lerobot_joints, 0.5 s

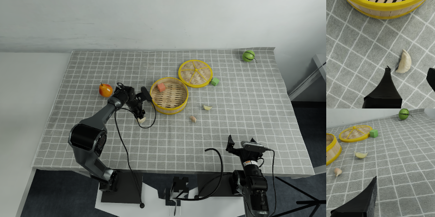R joints -3 1 2 -3 25 9, 169 -311 114, 91 -5 -40, -10 -99 -10, 100. L joints -16 96 -66 -5 55 45, 323 182 91, 12 -11 -99, -86 -50 -5, 56. Camera -114 32 942, 47 2 -88, 3 -100 -1
{"right_j1.pos": -2.9, "right_j2.pos": 0.6, "right_j3.pos": 1.7, "right_j4.pos": -2.6, "right_j5.pos": 24.8, "right_j6.pos": 9.1, "right_grip.pos": 100, "left_j1.pos": -16.5, "left_j2.pos": 95.6, "left_j3.pos": -66.1, "left_j4.pos": -5.4, "left_j5.pos": 55.1, "left_j6.pos": 45.4, "left_grip.pos": 57}

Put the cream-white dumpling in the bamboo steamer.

{"right_j1.pos": -2.9, "right_j2.pos": 0.6, "right_j3.pos": 1.7, "right_j4.pos": -2.6, "right_j5.pos": 24.8, "right_j6.pos": 9.1, "right_grip.pos": 100, "left_j1.pos": -15.1, "left_j2.pos": 95.2, "left_j3.pos": -63.8, "left_j4.pos": -7.6, "left_j5.pos": 56.5, "left_j6.pos": 54.8, "left_grip.pos": 57}
